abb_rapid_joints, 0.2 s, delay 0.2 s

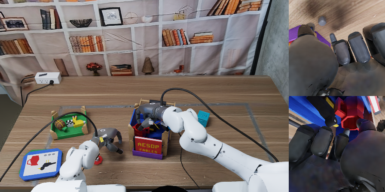R joints -33 -34 -52 -124 -47 -39 42, 500 54 151, 0 25 -97, -100 -4 -1, 22, tips -59 -147 230, -57 -178 229, -28 -136 138, -7 -141 132, 7 -152 120. L joints 71 36 15 -118 52 12 -23, 471 147 36, 3 -25 -97, 98 18 -2, 42, tips -68 141 222, -68 193 221, -32 148 126, -15 158 120, 5 162 111. Camera -182 47 963, 73 -2 -68, -4 -100 -1
T_ROB_R: MoveAbsJ [-32.6,-34.3,-51.7,-124.4,-46.7,-39.2,41.9], vmax, fine, tool0;
T_ROB_R: g_MoveTo 22.4;
T_ROB_R: Set_thumb [-58.6,-147.5,230.3];
T_ROB_R: Set_index [-56.6,-178.0,229.2];
T_ROB_R: Set_middle [-28.1,-136.2,137.7];
T_ROB_R: Set_ring [-6.8,-140.8,132.5];
T_ROB_R: Set_little [6.8,-152.2,120.4];
T_ROB_L: MoveAbsJ [70.5,36.2,14.6,-118.0,52.4,11.6,-22.8], vmax, fine, tool0;
T_ROB_L: g_MoveTo 41.9;
T_ROB_L: Set_thumb [-67.8,141.3,221.9];
T_ROB_L: Set_index [-67.5,193.1,221.5];
T_ROB_L: Set_middle [-31.6,148.0,125.6];
T_ROB_L: Set_ring [-15.5,157.6,120.3];
T_ROB_L: Set_little [4.6,161.9,111.2];

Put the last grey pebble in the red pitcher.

T_ROB_R: g_MoveTo 24.5;
T_ROB_R: Set_thumb [-58.2,-148.1,230.1];
T_ROB_R: Set_index [-56.4,-177.4,229.0];
T_ROB_R: Set_middle [-28.2,-136.2,137.6];
T_ROB_L: MoveAbsJ [71.3,33.9,16.3,-117.6,54.6,15.0,-21.7], vmax, fine, tool0;
T_ROB_L: g_MoveTo 44.8;
T_ROB_L: Set_thumb [-67.7,141.6,221.9];
T_ROB_L: Set_index [-67.3,192.6,221.4];
T_ROB_L: Set_middle [-31.6,148.0,125.5];
T_ROB_L: Set_ring [-15.5,157.7,120.2];
